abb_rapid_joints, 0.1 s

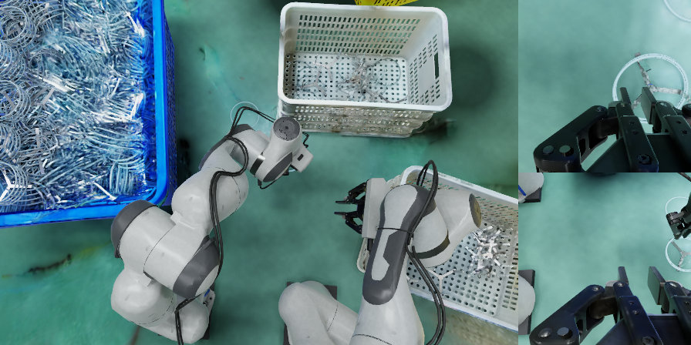R joints -26 -37 -9 -152 29 94 53, 290 -243 314, 6 64 -76, 100 -8 1, 27. L joints -18 17 -14 -127 5 143 46, 465 -83 96, -1 -1 -100, 99 13 -1, 18. Camera 162 -52 1317, 21 4 -98, 7 -100 -2
T_ROB_R: MoveAbsJ [-25.7,-36.5,-9.3,-152.5,28.9,94.4,52.6], vmax, fine, tool0;
T_ROB_R: g_MoveTo 26.5;
T_ROB_L: MoveAbsJ [-17.5,17.0,-14.3,-127.3,4.7,143.1,46.0], vmax, fine, tool0;
T_ROB_L: g_MoveTo 18.3;

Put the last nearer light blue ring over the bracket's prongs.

T_ROB_R: g_MoveTo 26.1;
T_ROB_L: MoveAbsJ [-15.8,14.7,-11.9,-131.3,4.1,145.2,42.1], vmax, fine, tool0;
T_ROB_L: g_MoveTo 17.9;
